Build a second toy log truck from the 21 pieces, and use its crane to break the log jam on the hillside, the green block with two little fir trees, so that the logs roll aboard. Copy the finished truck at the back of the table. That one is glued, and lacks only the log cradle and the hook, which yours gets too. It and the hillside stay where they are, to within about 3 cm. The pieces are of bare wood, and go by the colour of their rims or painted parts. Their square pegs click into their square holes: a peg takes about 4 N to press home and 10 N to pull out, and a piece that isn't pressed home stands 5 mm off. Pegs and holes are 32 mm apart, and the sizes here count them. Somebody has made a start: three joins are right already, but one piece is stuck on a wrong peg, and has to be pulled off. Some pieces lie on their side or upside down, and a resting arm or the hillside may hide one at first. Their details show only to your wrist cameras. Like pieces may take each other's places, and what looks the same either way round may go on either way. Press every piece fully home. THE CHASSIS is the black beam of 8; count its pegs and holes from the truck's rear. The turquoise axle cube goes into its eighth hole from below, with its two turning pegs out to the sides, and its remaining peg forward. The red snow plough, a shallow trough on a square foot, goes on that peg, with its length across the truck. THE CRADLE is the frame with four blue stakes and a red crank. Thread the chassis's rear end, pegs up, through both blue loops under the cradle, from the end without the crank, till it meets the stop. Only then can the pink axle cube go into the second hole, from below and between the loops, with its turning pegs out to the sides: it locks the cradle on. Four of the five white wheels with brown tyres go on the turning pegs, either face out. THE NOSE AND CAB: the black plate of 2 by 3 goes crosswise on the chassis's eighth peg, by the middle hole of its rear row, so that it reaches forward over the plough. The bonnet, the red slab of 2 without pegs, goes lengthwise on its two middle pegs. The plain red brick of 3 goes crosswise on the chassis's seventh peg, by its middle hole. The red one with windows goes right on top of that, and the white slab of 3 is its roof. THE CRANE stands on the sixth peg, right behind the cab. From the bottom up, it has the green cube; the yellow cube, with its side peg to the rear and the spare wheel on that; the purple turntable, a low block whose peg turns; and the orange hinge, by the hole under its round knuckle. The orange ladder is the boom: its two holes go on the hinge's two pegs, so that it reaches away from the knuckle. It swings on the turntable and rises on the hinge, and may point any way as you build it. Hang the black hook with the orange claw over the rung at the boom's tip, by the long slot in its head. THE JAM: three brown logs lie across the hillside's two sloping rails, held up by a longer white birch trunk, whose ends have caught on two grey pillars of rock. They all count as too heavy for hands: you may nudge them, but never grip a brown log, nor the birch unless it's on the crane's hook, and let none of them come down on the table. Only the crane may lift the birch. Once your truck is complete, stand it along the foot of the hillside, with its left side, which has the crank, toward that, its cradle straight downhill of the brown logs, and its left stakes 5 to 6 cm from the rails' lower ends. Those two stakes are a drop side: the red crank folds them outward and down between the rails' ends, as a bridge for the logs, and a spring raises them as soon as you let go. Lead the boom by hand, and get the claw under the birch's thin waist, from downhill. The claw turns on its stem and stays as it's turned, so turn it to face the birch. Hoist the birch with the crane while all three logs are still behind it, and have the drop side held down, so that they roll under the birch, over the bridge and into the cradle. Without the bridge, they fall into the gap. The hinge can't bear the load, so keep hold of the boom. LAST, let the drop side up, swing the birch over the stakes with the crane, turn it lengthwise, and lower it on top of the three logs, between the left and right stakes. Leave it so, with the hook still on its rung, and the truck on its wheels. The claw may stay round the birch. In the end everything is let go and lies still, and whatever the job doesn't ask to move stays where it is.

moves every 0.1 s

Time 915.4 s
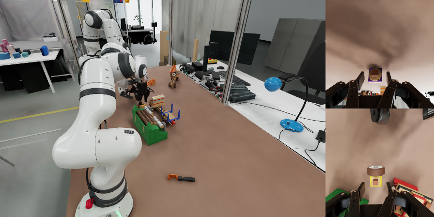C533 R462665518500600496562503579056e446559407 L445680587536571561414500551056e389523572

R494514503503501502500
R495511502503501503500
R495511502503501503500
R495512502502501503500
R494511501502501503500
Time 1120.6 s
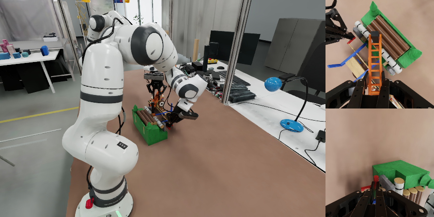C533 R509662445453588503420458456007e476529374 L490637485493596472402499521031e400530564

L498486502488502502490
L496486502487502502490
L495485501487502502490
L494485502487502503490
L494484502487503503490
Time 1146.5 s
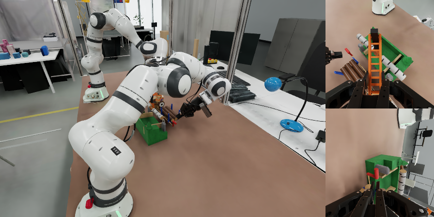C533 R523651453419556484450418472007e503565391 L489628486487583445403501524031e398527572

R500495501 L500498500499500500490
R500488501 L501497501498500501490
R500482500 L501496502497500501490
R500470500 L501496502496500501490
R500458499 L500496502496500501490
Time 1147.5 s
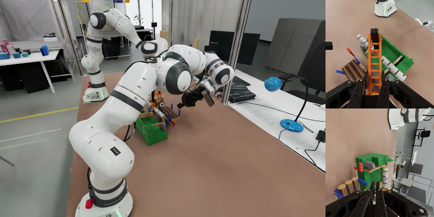C533 R524633453418555483450418472007e502560389 L490628486488581443402500521031e398527572

R499485499507497499500 L509499499499485500490
R499494499513492499500 L512499500499480500490
R500498499518488499500 L513500500500478499490
R502499499522485498500 L512500501500478499490
R503500499524484497500 L512501502501477499490
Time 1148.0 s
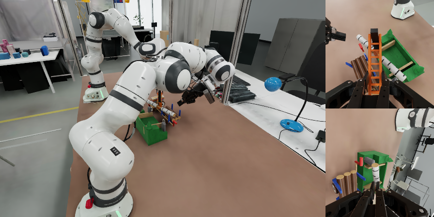C533 R524629455419557485454423456007e501558388 L496627486501581441400500499031e396527572

R504500497524483496500 L512500504500477499490
R503500496524482496500 L512500505500477499490
R502500495523482496500 L512500507500477500490
R501501494523481496500 L512500508501477500490
R501501494523481495500 L510500508501480500490
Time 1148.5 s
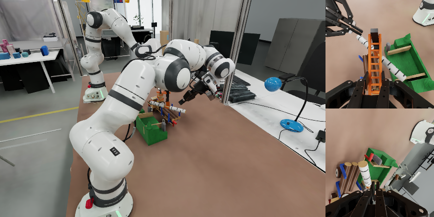C533 R527628457424563487466443426007e500556387 L502627487520581444406500467031e394526570

R501501493523481495500 L508500508501483500490
R501501493522480495500 L504500507501487499490
R501500492522480495500 L502501506502491499490
R501501492522479495500 L499501505502495499490
R501501492521479495500 L497501504502497500490
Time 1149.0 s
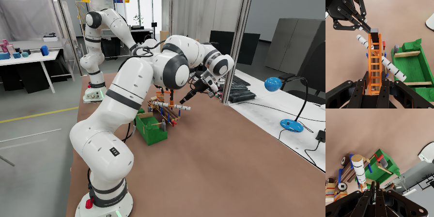C533 R528628458429569488483467407007e499552385 L505627489528581447411500454031e393525569

R501501492521479495500 L497501503
R501502492521479495500 L496501503
R501502492521478495500 L496501503
R501502491520478495500 L496501502
R501501491520477495500 L496501502
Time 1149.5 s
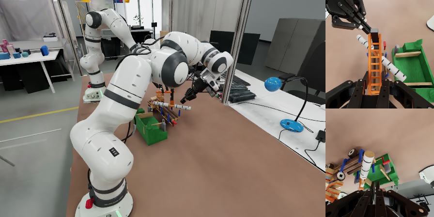C533 R529628459433574490506492401007e497549383 L506627489528581448412500453031e393525569

R501501492519477494500 L495501502
R501502492519477494500 L495501502
R502502492519477494500 L495501502
R502502491519476494500 L495501502
R502502491518476494500 L495501502
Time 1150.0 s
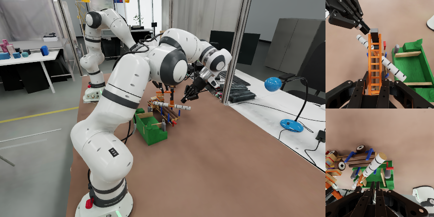C533 R531628460438578491532515406007e496546382 L505627489528581448412500453031e393525569

R502502491518476493500 L496501502
R502502491518476493500 L497500502
R502502491518475493500 L498500501
R502501490517475493500
R502501490517474493500
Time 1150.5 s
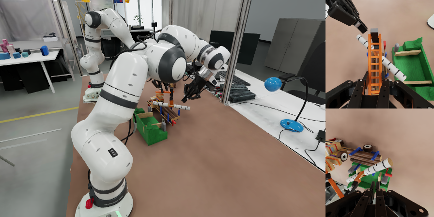C533 R532628461443582493556532424007e495543380 L505628490528581449412501453031e392525569

R502502490516474493500
R503502491516474492500
R503502491516474492500
R503502491516474492500
R503501490515473492500
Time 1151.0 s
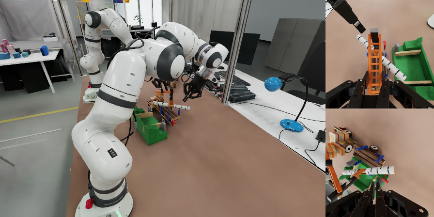C533 R534627463449586495576542450007e493541378 L505628490528581449412501453031e392525569

R503501490515473492500
R503502490515473492500
R503502491514473492500
R503502490514472492500
R503502491514472492500
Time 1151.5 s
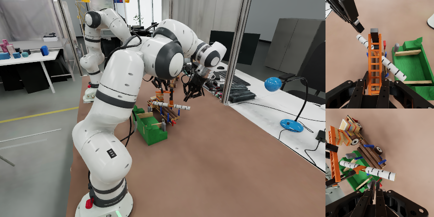C533 R535627463454589496587544480007e492538376 L505628490528581449412501453031e392525569

R503502491514472491500
R504501491513472491500
R504501490513472491500
R504501491512471491500
R504501491512471491500
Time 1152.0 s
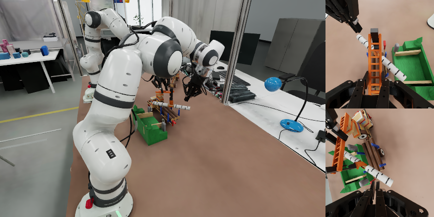C533 R536627464460592498590539518007e490536374 L504627490528581449412501453031e392525569

R504501491512471491500
R503501491512471491500
R504501491512471490500
R504501491511471490500
R504501490511470490500
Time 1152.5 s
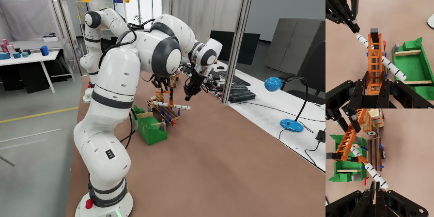C533 R538627465466594500581529550007e489534373 L504627489528581449412501453031e392525569

R503501490510470490500
R504501491510470490500
R504500491510470490500
R504500491510470490500
R504500491509470489500
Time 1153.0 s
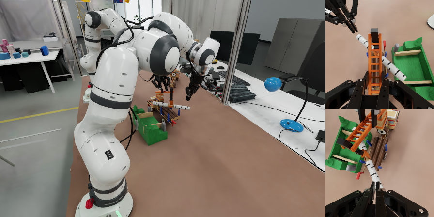C533 R539627466472596502562516577007e488533371 L504627489528581449412501453031e392525569

R504500491509470489500
R503500491508470489500
R502500491507473490500
R502500490506477491500
R502500490505482492500
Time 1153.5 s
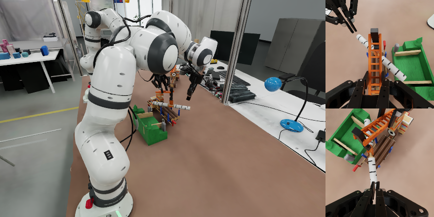C533 R540627467478597504539505592007e486531370 L504627489528581449412501453031e392525569

R502501490503486493500
R502501490502489494500
R501501490501492494500
R501501491501494494500
R501500491501495494500
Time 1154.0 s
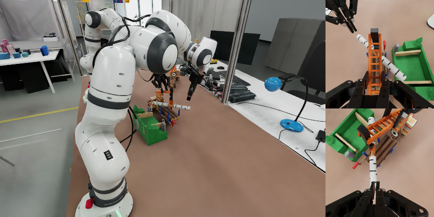C533 R541627467479598505533502594007e486531369 L504627489528581449412501453031e392525569

R501500490501495495500
R501500490501495495500
R501500490501495495500
R500500490501495495500
R500500491501495495500
R500500491501495495500
R500500491501495495500
R500500491501495495500
R500500491501495495500
R499501490500496496500
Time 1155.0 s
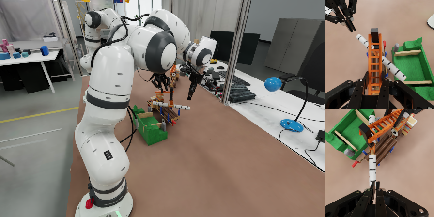C533 R541626466482598506530500595007e485530368 L504627489528581449412501453031e392525569

R497502490499497498500
R497504493
R498505495
R499506497
R500506497
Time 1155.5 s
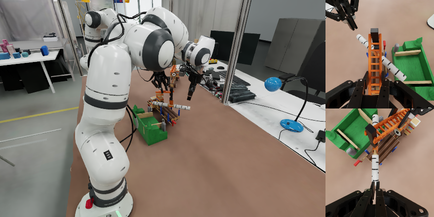C533 R541626465483598505528500596007e483528367 L504627489528581449412501453031e392525569

R500505498
R500505498
R500505498
R500505498
R500505498
R500505498
R500504499
R500503500
R500502501
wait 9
